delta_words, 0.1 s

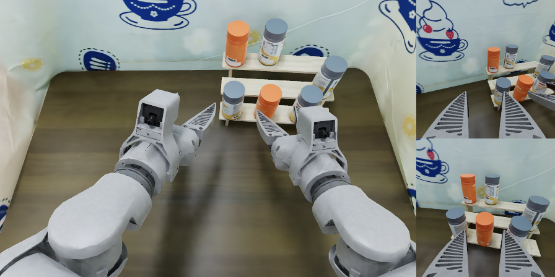R 146 508 307, -10 51 85, 99 0 12, 75. L -39 456 300, 26 50 82, 95 0 -31, 72. Camera 663, -2 90 44, 100 2 0

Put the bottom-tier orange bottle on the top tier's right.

R left 2 down 10 away 17 open 1 L right 0 open 1
